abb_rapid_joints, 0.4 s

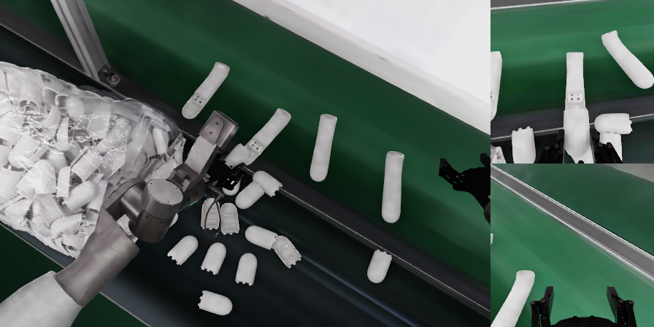R joints -6 32 19 -100 16 43 23, 502 -433 99, 82 7 -57, 9 -100 0, 70. L joints -39 27 57 -91 -52 45 10, 534 1 67, 56 -49 -67, -66 -75 1, 32. Camera 100 -5 1086, 39 -2 -92, -4 -100 0
T_ROB_R: MoveAbsJ [-6.1,31.7,19.2,-99.7,16.1,43.0,23.4], vmax, fine, tool0;
T_ROB_R: g_MoveTo 70.2;
T_ROB_L: MoveAbsJ [-38.6,27.0,56.9,-90.8,-51.7,45.2,9.9], vmax, fine, tool0;
T_ROB_L: g_MoveTo 31.8;

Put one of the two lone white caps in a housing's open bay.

T_ROB_L: MoveAbsJ [-39.5,25.6,57.7,-87.9,-50.7,44.1,8.8], vmax, fine, tool0;
T_ROB_L: g_MoveTo 21.6;
